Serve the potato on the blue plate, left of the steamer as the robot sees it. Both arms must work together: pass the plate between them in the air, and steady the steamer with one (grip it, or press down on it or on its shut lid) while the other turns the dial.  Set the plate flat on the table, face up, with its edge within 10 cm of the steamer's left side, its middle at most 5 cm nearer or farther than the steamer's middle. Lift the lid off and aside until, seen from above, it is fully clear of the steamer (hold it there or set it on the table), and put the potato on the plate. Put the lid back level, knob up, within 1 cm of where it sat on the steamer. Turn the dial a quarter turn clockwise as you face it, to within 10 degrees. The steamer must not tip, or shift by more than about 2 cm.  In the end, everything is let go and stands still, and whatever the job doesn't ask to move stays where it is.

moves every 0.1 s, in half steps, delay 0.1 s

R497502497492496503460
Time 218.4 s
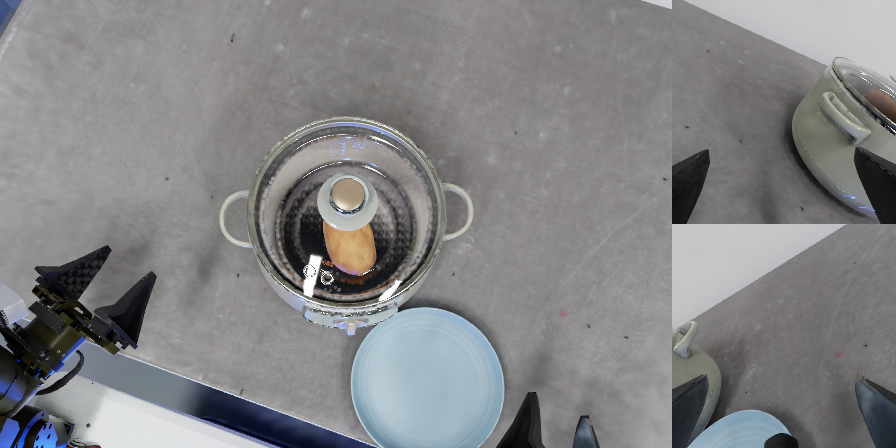C575 R563674243518526595579554470089 L440673284559523578577453456088

R496502493487492506460
R492506488476486510465
R487510485468482513484
R484514484465478514494
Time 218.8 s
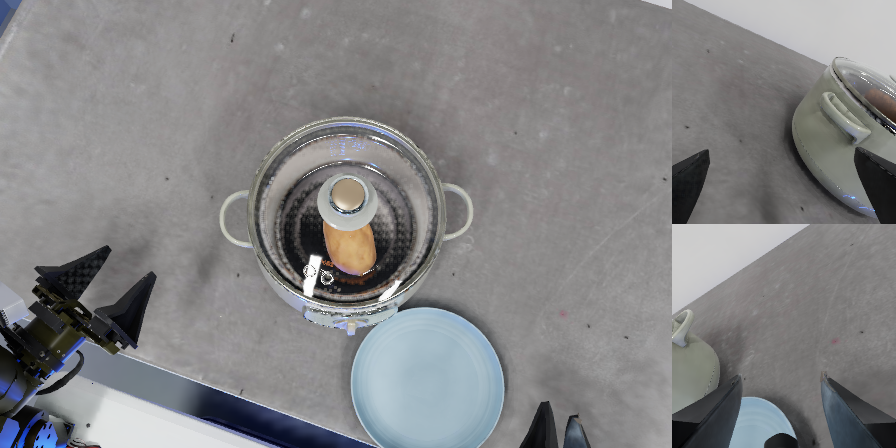C575 R562675242513536592577555468044 L440673284559523578577453456088

R482514485465478516500
R484516484465476516500
R485516486465476514500
R487518485465476514500
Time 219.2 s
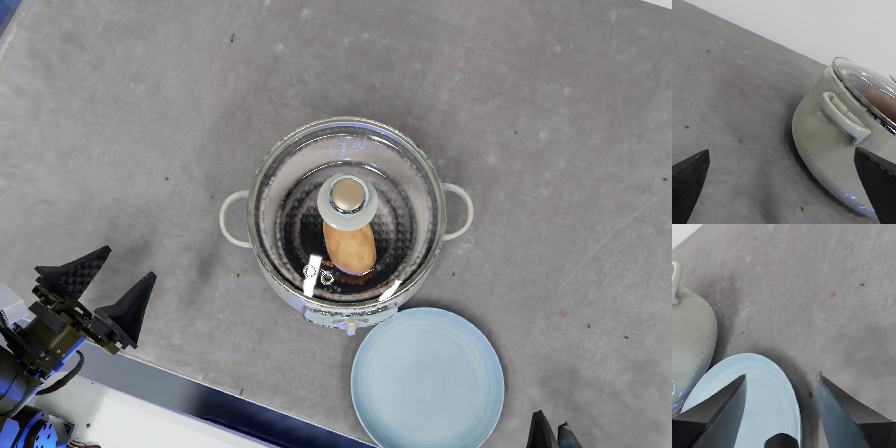C575 R560677239497557582576555465041 L440673284559523578577453456088

R487518487465478514500
R489520487465478514500
R490522489465478514500
R492522488465478516500
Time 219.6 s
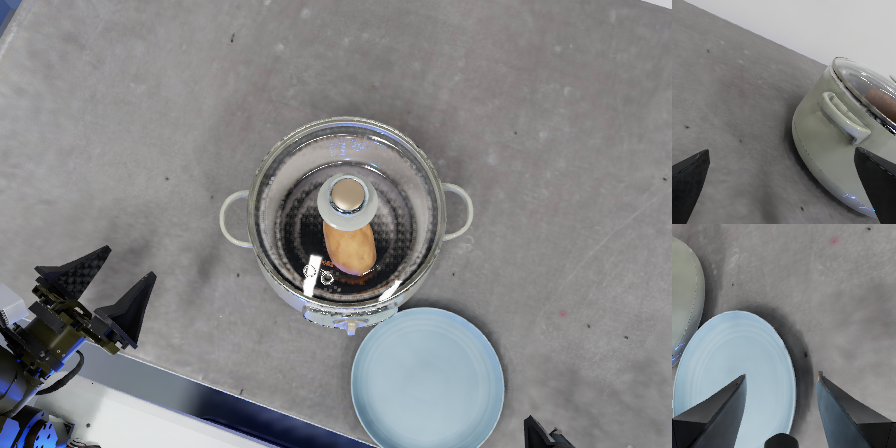C575 R559681237480574565575554462041 L440673284559523578577453456088

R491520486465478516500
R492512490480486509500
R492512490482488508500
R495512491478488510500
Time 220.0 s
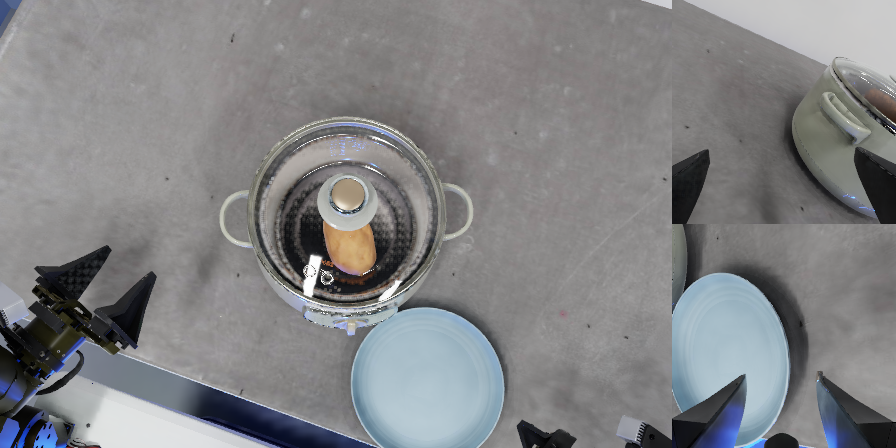C575 R557684235468581548575553460041 L440673284559523578577453456088

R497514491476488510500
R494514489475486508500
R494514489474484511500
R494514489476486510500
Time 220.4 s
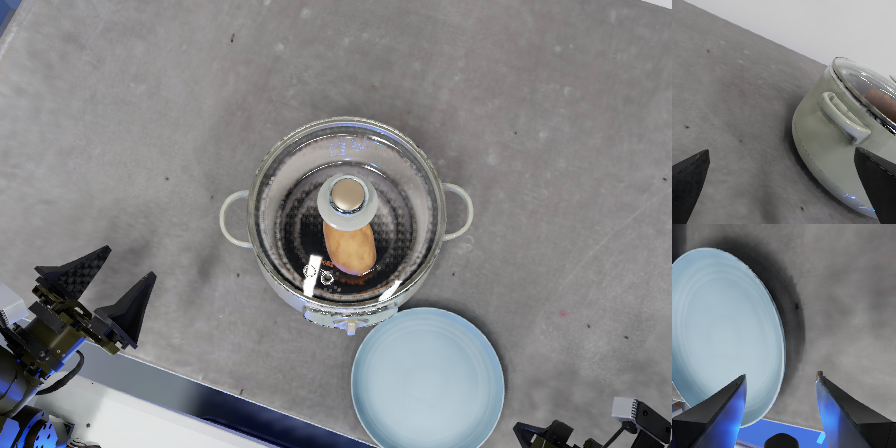C575 R557686234459585533575552459041 L440673284559523578577453456088

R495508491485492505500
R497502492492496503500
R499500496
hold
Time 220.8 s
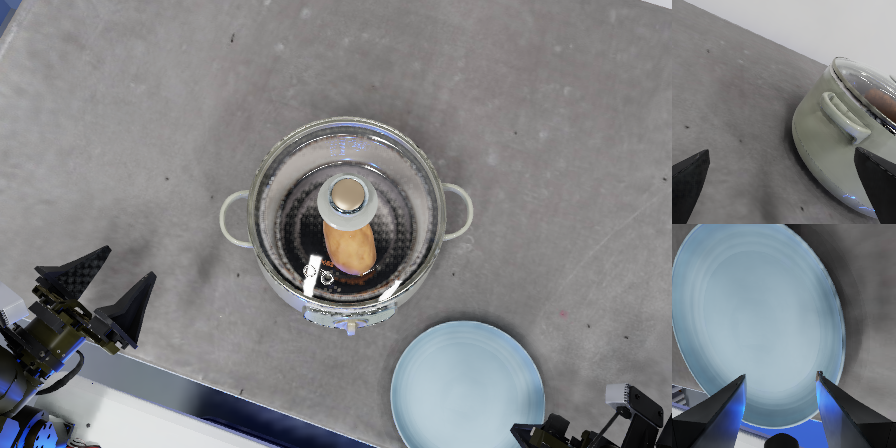C575 R556688234456586525575551458041 L440673284559523578577453456088

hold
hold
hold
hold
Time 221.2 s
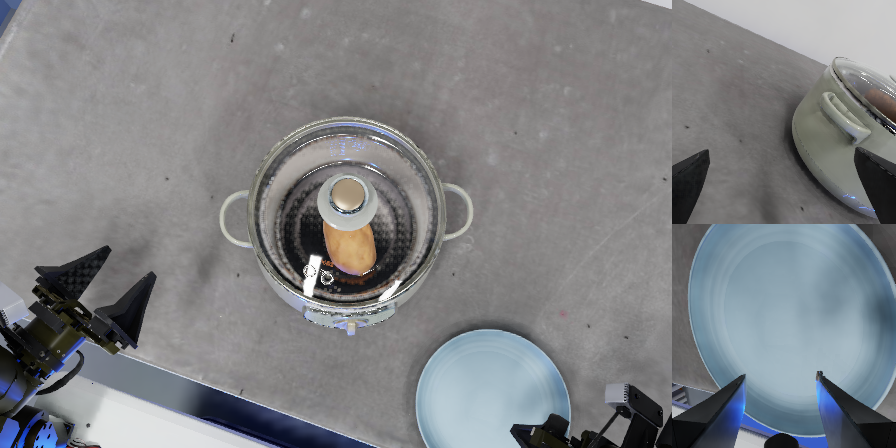C575 R556688233455586524575551458041 L440673284559523578577453456088

hold
hold
R515500495500500500491
R533502491500500500491
R554504484500500500495
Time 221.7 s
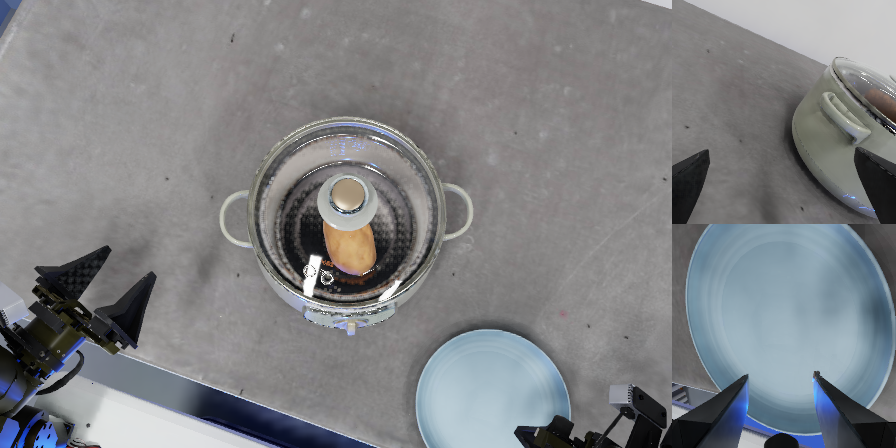C575 R558688233455586524575551458035 L440673284559523578577453456088

R564506478
R547504482
R540514487502496499492
R542520488502496499492
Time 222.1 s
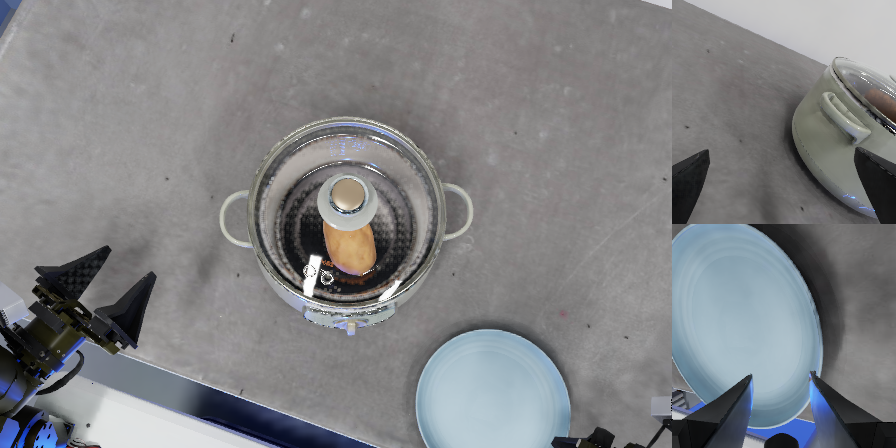C575 R568689230455586524575551457032 L440673284559523578577453456088

R535518490500498500495
R509522501
R490528508
R486532509
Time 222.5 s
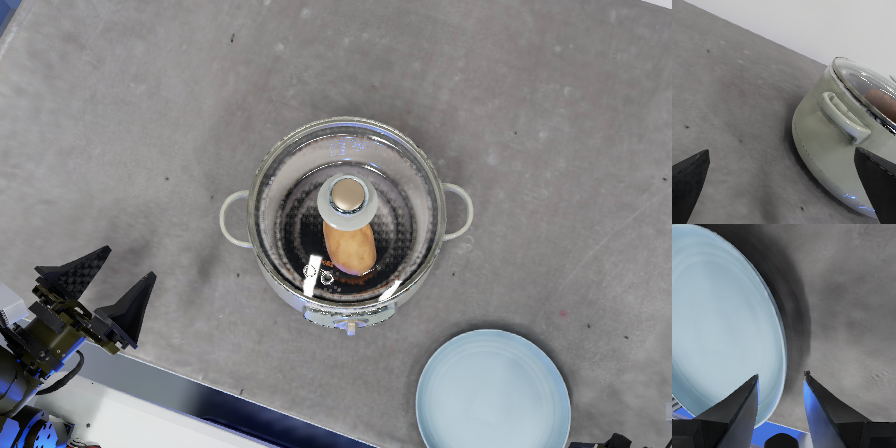C575 R573693229455586523575550458026 L440673284559523578577453456088

R492520507
R492516507
R490514508
R488516508
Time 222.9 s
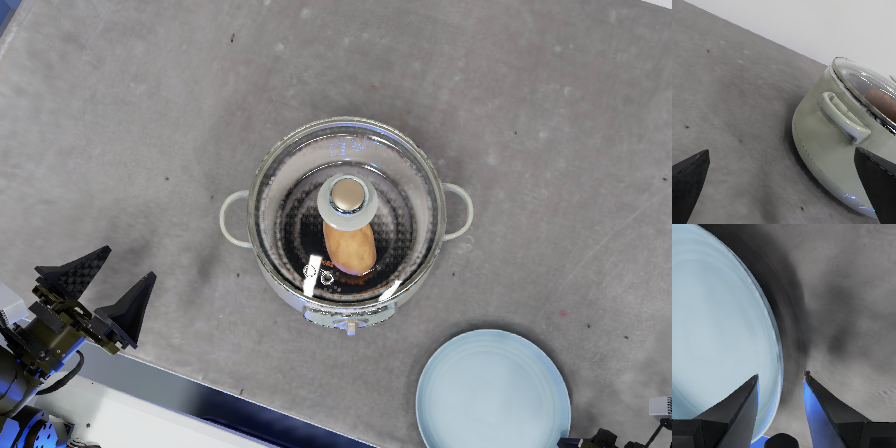C575 R572697230456587523576550459026 L440673284559523578577453456088

R490514508
R489514506
R487514506
R489510506
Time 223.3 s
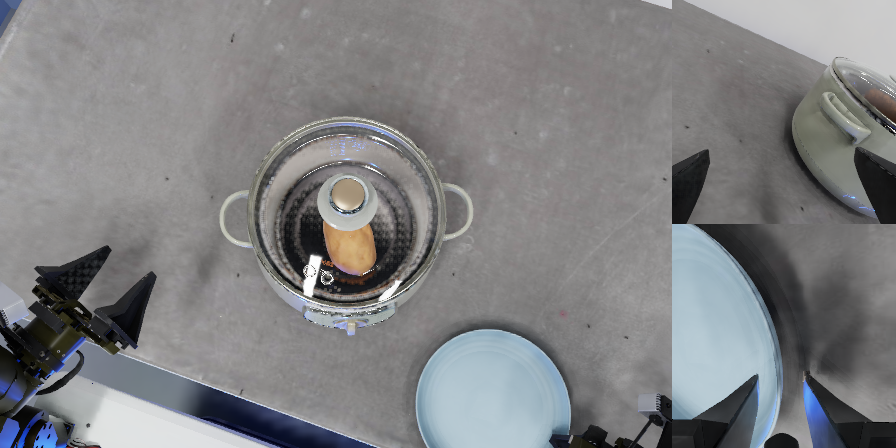C575 R570700230456587523576550458026 L440673284559523578577453456088

R494506506503502501475
R495502504501502502475
R495500504501502504488
R496500501
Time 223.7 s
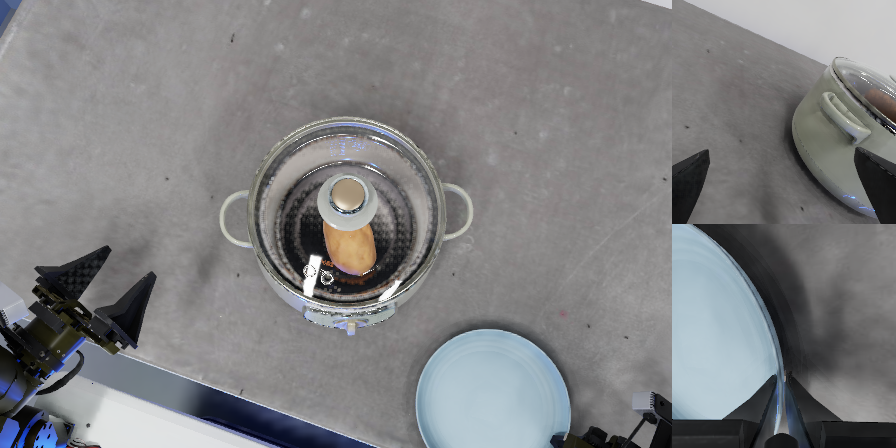C575 R570701231456587523576550459004 L440673284559523578577453456088

R496500501
hold
hold
hold
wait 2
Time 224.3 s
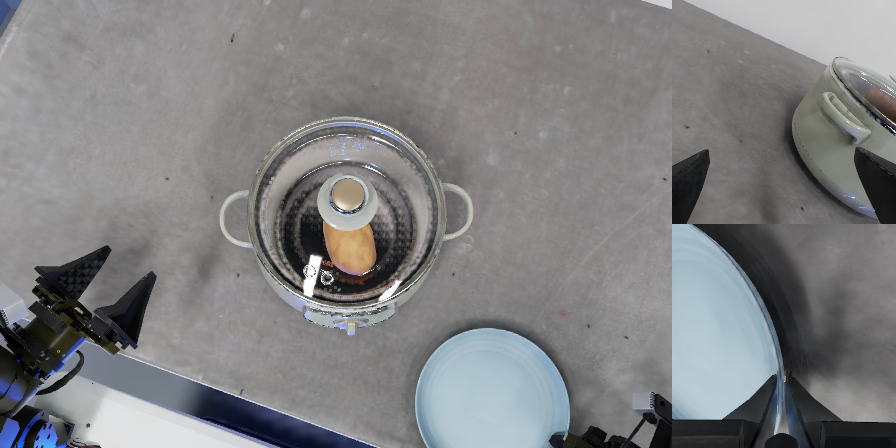C575 R569701231455586524575551458004 L440673284559523578577453456088

hold
R498480501 L504494492492502503460
R496460499 L510486486485504505460
R477442495 L514480480479506507465
R460438488 L514480478475506506484
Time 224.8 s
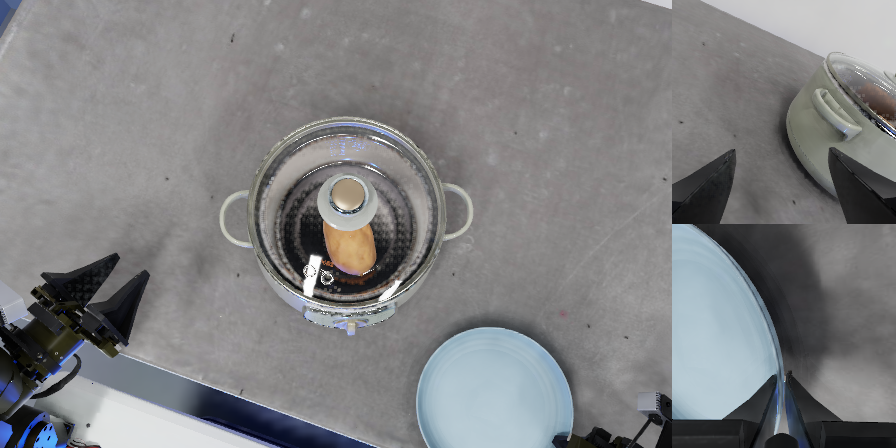C575 R569696231456586524576551458004 L442671282560528575576452456052

R449436486 L513482477473506507494
R445440487 L514482474471506508500
R441444486 L514484474472504510500
R439448487 L513484477473504509500
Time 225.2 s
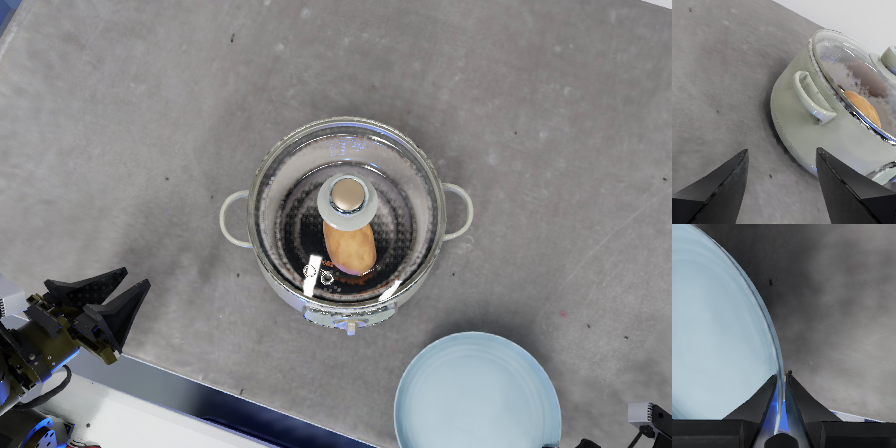C575 R560685229456586524576550459004 L445666277562542566576449460041

R457464491 L506492485481502506500
R454466496 L507490483481502506500
R445462500 L511486477477504508500
R435454501 L515482476475504508500
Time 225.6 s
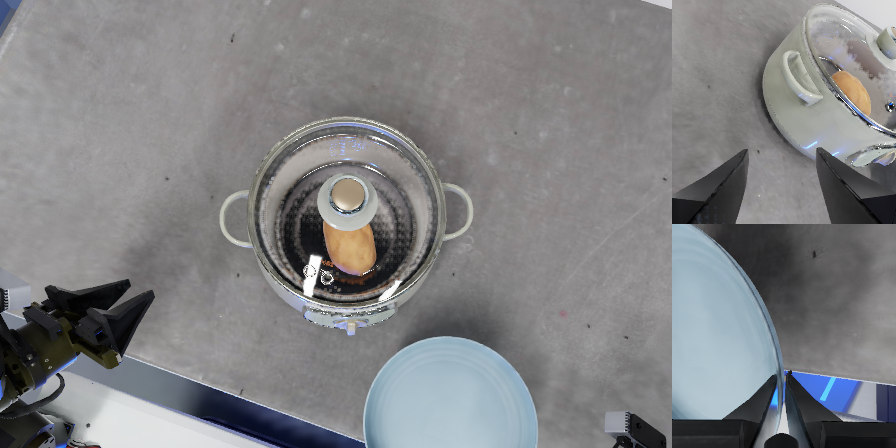C575 R550678227455586524576551459004 L447663273562553558578448465041

R458468499 L508492485483502506500
R456474506 L507492483481502506500
R445472512 L511488477477504508500
R436466517 L516482473475506506500
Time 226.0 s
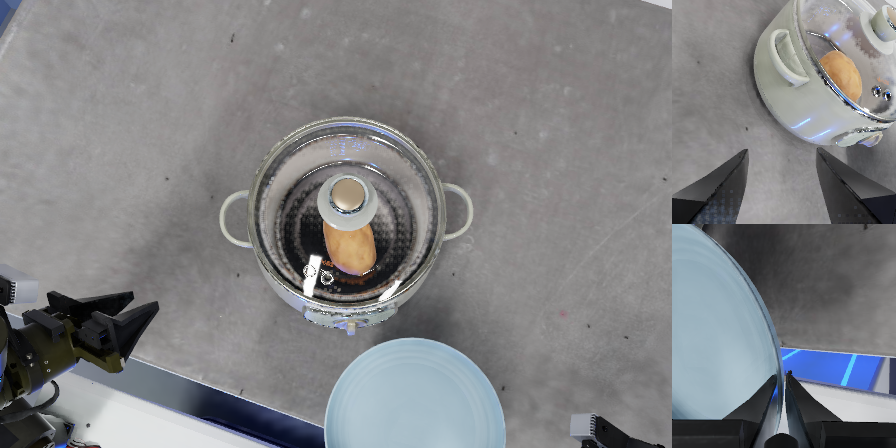C575 R539673226454586522575551459004 L450660269562562548579447469041

R460476518503506497498 L509492482481502506500
R460478520503506497498 L509492482481502506500
R449476525503506495498 L511488477479504507500
R436470530505506496498 L514484474475506506500
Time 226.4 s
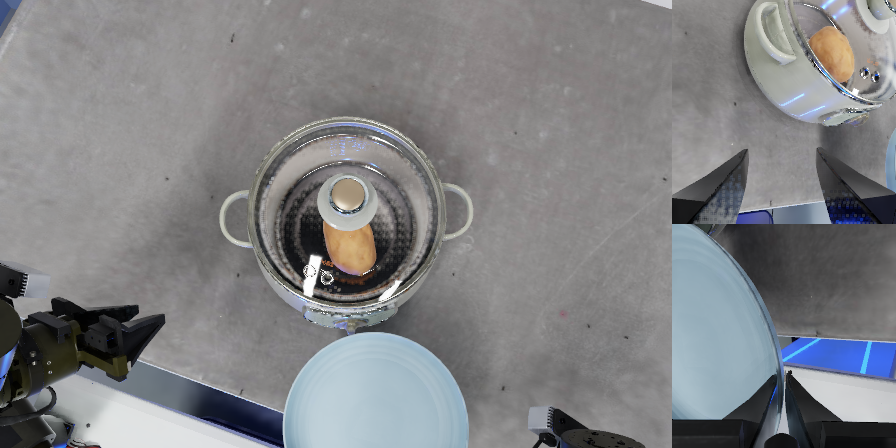C575 R528668228454586521576551459004 L452658266560570538580446473041

R458478527506508498498 L510492480481504506500
R457478529506508498498 L511492477481504506500
R447474531505506496498 L514488472477506508500
R437470534506504498498 L516486473475506506500
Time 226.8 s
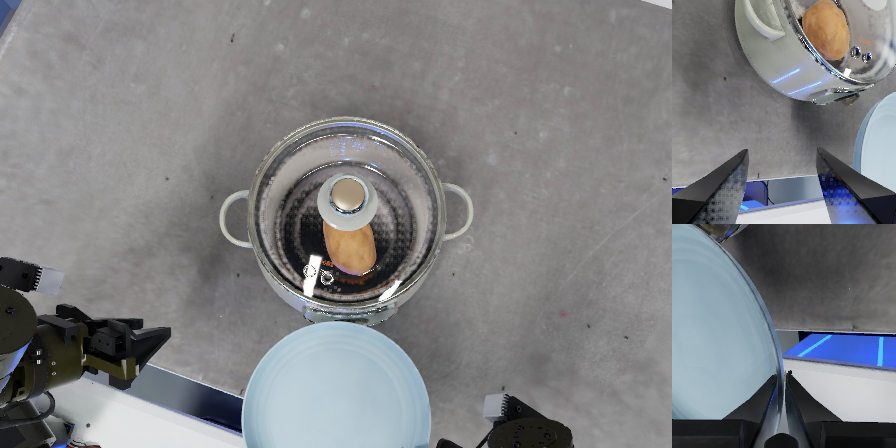C575 R518665231454587520576550458004 L455655262559576527581446477041

R457476529508506499498 L511492477480504504500
R482486521508506499498 L512490473477504508500
R497490516508506497498 L517488469475506508500
R501490515508504497498 L517488469473506509500
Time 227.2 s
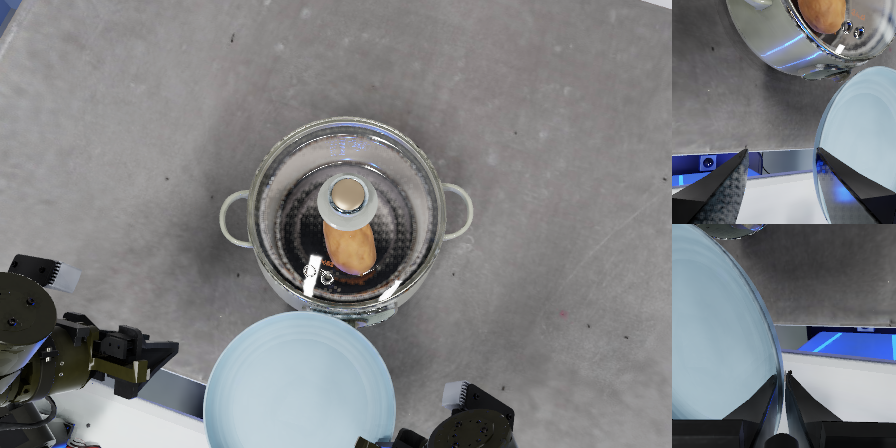C575 R510663233454587520576550458004 L458652257556581514582446481041

R501490515508502499498 L508494478483504506500
R502492512506502500498 L507496483487502504500
R502492512506502500498 L507496483487502504500
R501492510506500500498 L509494484487502504500
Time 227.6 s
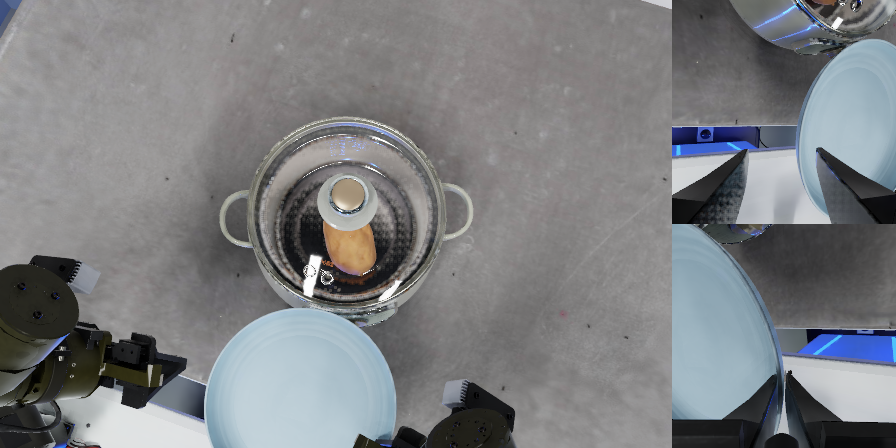C575 R510662234455587521575550457004 L460650253554584504583447484041

R501496508 L508496485487504504500
R501498504 L508496485487504504500
L508496485487504504500
L506496485489502504500
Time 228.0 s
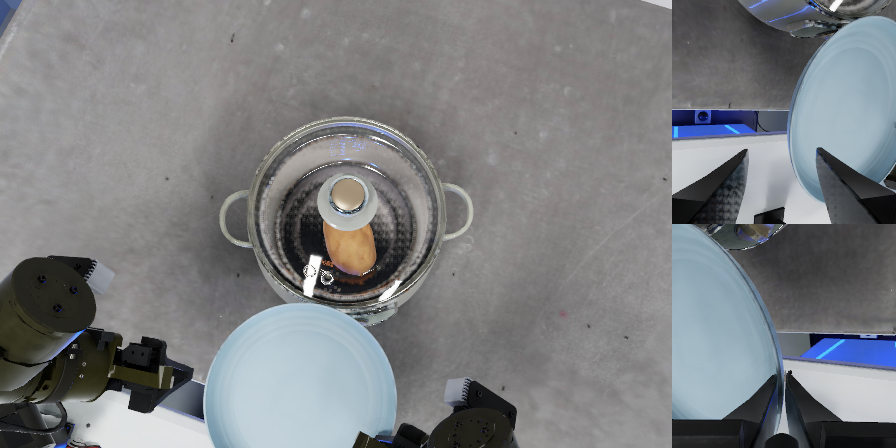C575 R510661234455586523575551458004 L462649251552585496584448486041

L503498491492500503500
L500500494
hold
hold
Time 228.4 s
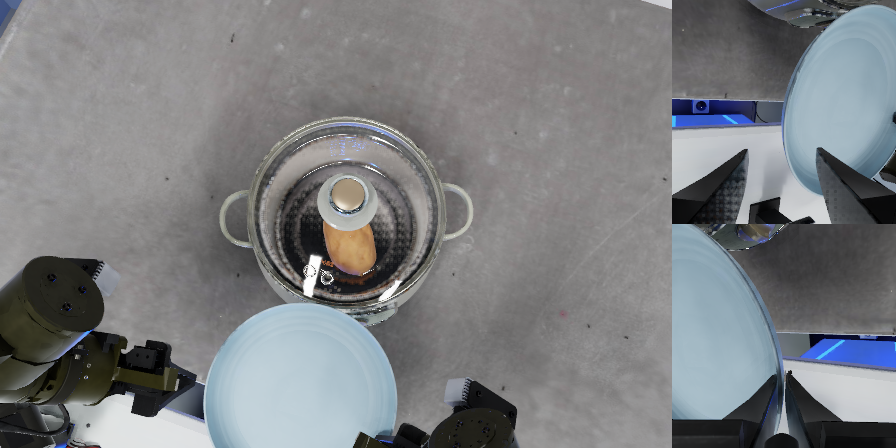C575 R510661235455586523575551458004 L462649250551586493585448487041

hold
L508512497498500501493
L516524497500500500493
L524536496499500498489
L525536500501500496492
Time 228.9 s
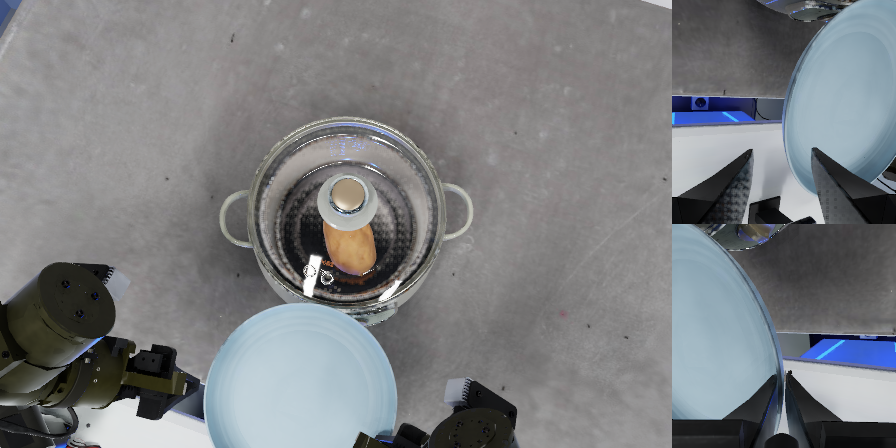C575 R510661235455586523575551458004 L464652248551586491585448488034

L524530502501498496495
L522524503
L514514504
L509512503
